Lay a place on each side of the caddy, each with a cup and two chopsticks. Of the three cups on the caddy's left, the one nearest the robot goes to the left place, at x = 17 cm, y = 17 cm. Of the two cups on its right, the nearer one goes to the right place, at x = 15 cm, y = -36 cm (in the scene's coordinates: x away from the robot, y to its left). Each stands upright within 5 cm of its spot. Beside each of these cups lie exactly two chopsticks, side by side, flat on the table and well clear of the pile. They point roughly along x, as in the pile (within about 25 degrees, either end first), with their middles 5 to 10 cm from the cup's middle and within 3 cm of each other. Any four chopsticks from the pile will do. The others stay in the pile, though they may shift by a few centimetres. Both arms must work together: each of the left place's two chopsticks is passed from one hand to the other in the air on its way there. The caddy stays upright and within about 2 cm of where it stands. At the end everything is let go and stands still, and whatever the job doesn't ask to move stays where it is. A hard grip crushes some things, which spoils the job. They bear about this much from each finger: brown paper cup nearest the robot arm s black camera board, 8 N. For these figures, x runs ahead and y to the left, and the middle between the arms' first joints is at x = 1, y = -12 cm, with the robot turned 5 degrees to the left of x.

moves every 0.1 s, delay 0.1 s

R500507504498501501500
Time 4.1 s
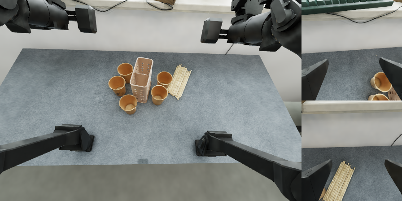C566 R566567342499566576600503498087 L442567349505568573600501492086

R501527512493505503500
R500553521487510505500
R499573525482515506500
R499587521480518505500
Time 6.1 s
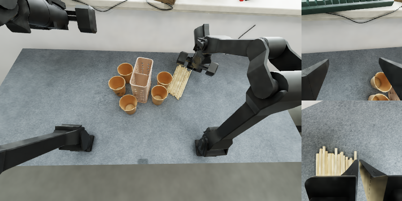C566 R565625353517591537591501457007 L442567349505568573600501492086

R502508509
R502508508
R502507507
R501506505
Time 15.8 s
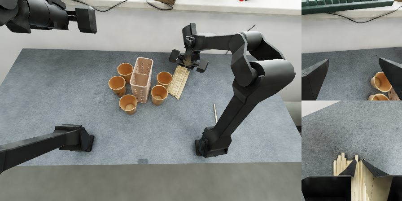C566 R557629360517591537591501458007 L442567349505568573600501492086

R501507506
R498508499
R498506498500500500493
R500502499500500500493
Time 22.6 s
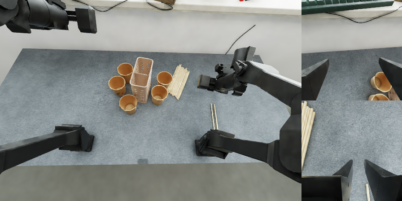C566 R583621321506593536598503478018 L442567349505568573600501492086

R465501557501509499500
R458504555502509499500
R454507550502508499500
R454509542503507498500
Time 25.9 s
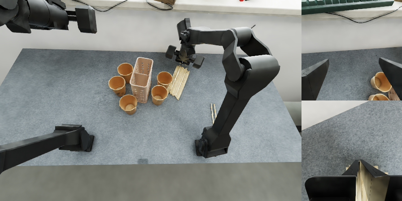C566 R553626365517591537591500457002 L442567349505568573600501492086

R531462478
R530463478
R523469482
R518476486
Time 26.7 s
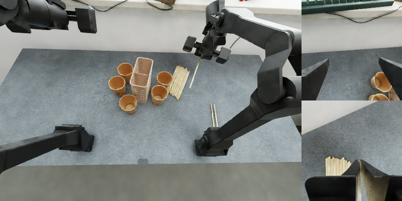C566 R568606355517591537591501458002 L442567349505568573600501492086

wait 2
L504499497500501499500
L517498490499503495500
L534496479497505490500
L547495466494507485500
L554494453492509482500
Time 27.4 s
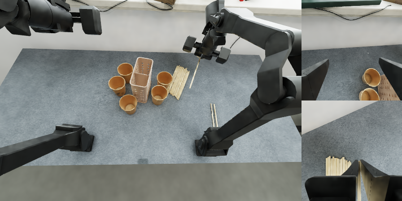C566 R568606355517591537591501458002 L451566343514569571599492488086

L555494441490510480500
L551495431486511479500
L544496423483512480500
L534497419481511482500
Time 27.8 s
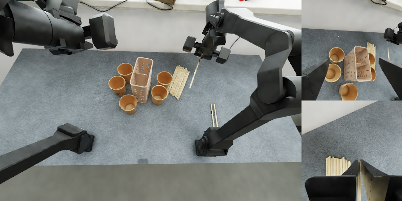C566 R568606355517591537591501458002 L472563318543572555590463479086

L523499419480510484500
L511500424479509487500
L502502433480509491500
L497502444483507494500
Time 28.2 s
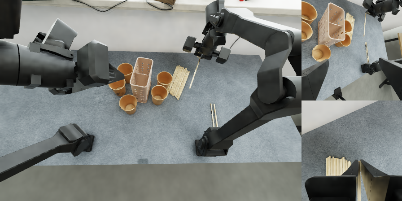C566 R568606355517591537591501458002 L480562289562572531579441480086

L495502459487505496500
L495501476492503498500
L497500491
L500500498
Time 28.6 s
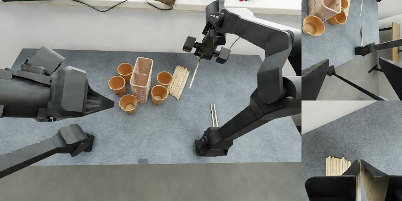C566 R568606355517591537591501458002 L477561271569572513573433486086

hold
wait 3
R495499499501499500499
R481493498504499502499
R462486493506498504499
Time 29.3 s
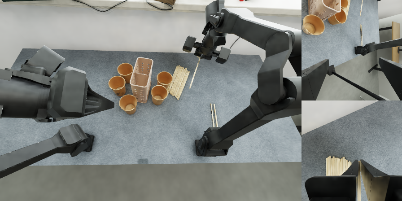C566 R566605354516591538591502458002 L477561271569572512573433486086

R445480487509496507499
R432475478511495510499
R424472469512494514499
R421470459512493517499
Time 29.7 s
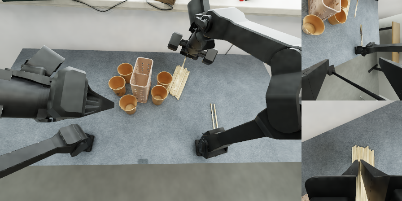C566 R543597348504586551592517465002 L477561271569572512573433486086

R424472448510493519499
R430472439507492521499
R439475434505491523499
R450477434502491523499
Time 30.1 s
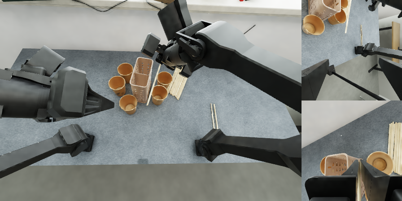C566 R514586327476576561587545478002 L477561271569572512573433486086

R460481436499491522499
R470484441498491520499
R480488450497492516499
R487492463497494512499
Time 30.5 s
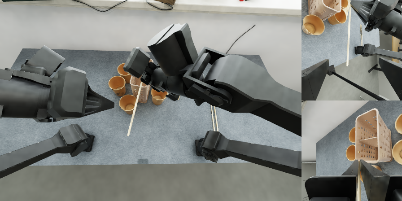C566 R499579302448565556572568487002 L477561271569572512573433486086

R494496478498497507499
R498498491499499503499
hold
hold
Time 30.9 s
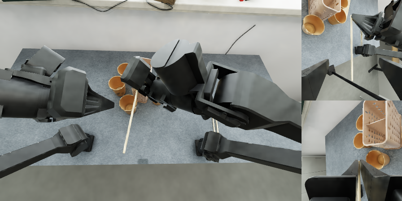C566 R497577295440561552566574489002 L477561271569572512573433486086

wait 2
L503504501
L511513504
L522525505500500502500
L530532502
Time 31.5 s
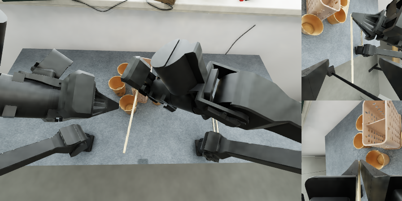C566 R497577295441561552566574488002 L480565272568572512573433485086

L532534497
L527530494500499498500
L517520493
L507508497
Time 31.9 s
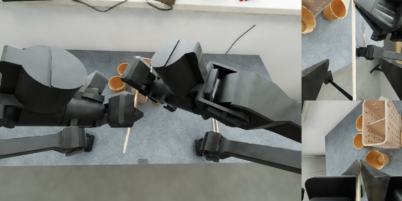C566 R497577295441561552566574488002 L492578270568573512574434486086

hold
hold
hold
hold
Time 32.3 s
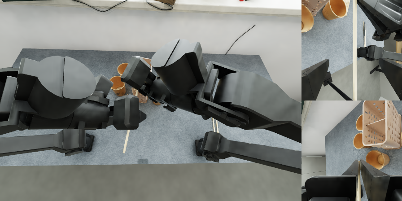C566 R497577295441561553566574488002 L493579270568573512574434486086

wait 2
L500501499500500500460
L500500500500500500460
L500500500500500500460
L500500500500500500460
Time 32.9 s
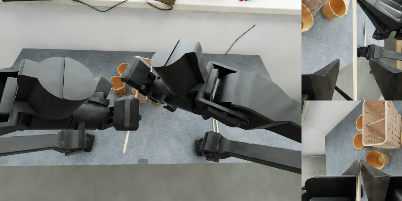C566 R497577295441561553566574488002 L493579270568573512574434486040

L500501499500500500471
L500500500500500500483
hold
hold
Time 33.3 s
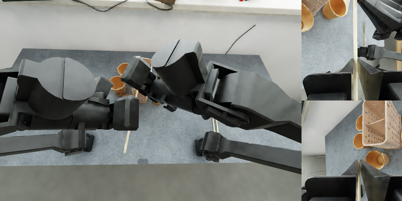C566 R497577295441561553566574488002 L493579270567573512574434486003

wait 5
R500501500500500500521
R500501500500499500521
R500499500500500500517
hold
hold
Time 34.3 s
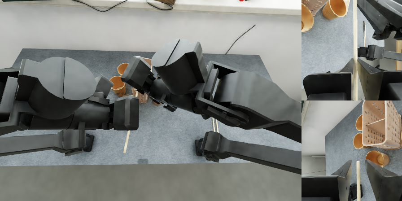C566 R497577295441561552566574489021 L493579270567573512574434486003

hold
hold
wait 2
R511488499500500496500
R522475497499499492500
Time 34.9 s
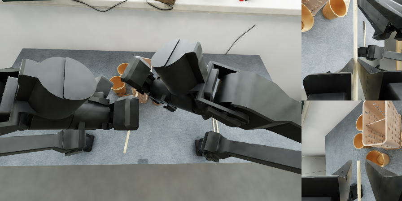C566 R497576295441561552567574488021 L493579270567573512574434486003

R530466497499500490500
R533465496499500490500
R532467496499500490500
R530469497499500490500
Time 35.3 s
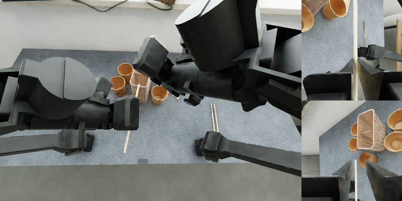C566 R509563294450569551575564487021 L493579270567573512574434486003

R517482498499500494500
R505494499
hold
hold
